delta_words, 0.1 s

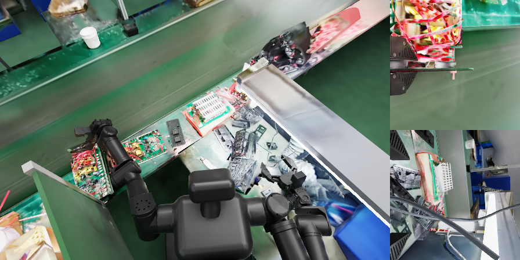R 344 1043 430, -35 26 90, 93 4 36, 108. L -681 1232 585, -55 81 -22, -41 -3 91, 16. Camera 1278, -2 87 49, 100 2 0

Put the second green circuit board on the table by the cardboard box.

L left 1 down 3 near 9 tipnear 1 ccw 1 close 16
